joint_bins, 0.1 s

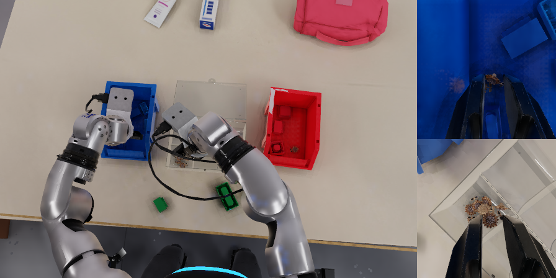R joints -102 -3 72 58 85 73 10, 306 82 49, 6 32 -94, 76 -62 -16, 18. L joints -65 51 -37 31 -93 69 43, 351 247 20, 37 19 -91, 6 -98 -18, 16. Camera 112 6 767, 30 4 -95, 13 -99 0

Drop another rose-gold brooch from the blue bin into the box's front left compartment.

128 131 130 132 126 126 132 10 128 129 129 126 125 130 132 6
